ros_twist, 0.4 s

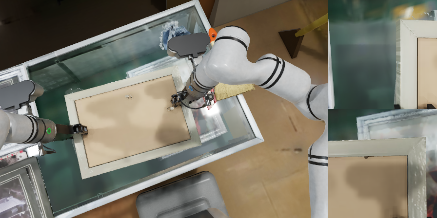R 383 -111 35, 1 17 -99, -8 -98 -17, 41. L 404 208 33, -1 -17 -99, -9 -98 17, 41. Camera 248 1 755, 18 -7 -98, -36 -93 0

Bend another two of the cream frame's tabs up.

right_twist: {linear: {x: 0.000, y: 0.003, z: -0.008}, angular: {x: -0.36, y: 0.03, z: -0.01}}
right_gripper: {position: 0.042}
left_twist: {linear: {x: 0.000, y: -0.002, z: -0.008}, angular: {x: 0.36, y: -0.03, z: 0.00}}
left_gripper: {position: 0.042}
